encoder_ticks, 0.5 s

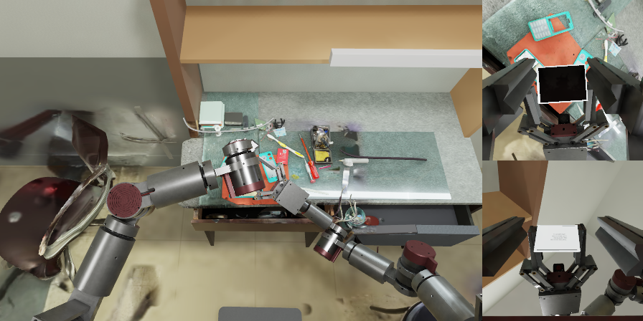R joints 142 -91 -160 -34 -138 46 -6, 513 52 199, 47 81 34, -76 57 -31, 71. L joints -17 96 4 -49 -87 85 -123, 526 78 232, 38 -1 -92, 71 -63 30, 52. Camera 51 56 1183, 45 3 -89, 2 -100 -2
3660,1017,224,1665,474,2570,1975,71,1854,3143,2096,1488,1057,3012,645,52

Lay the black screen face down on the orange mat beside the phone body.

3678,984,206,1724,489,2624,1989,72,1854,3143,2096,1488,1057,3012,645,47
